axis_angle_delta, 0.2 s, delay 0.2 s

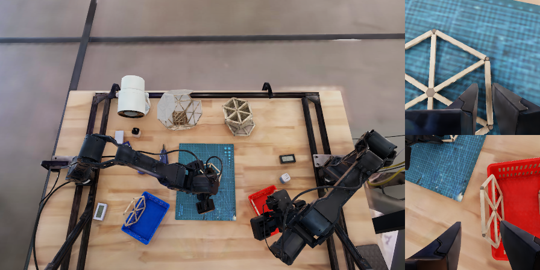R -170 -184 155, 27 37 -89, 35 -90 -26, 34. L -44 -7 14, 13 -46 -88, -97 -24 -2, 13. Camera -305 15 1054, 42 0 -91, -1 -100 0

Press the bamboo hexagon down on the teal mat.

right position: -0.2 0.0 0.0; rotation: 0.07 -0.11 -0.99 0.5; gripper: 3.5
left position: -0.1 0.2 0.5; rotation: -0.96 -0.08 -0.26 1.7; gripper: 1.4
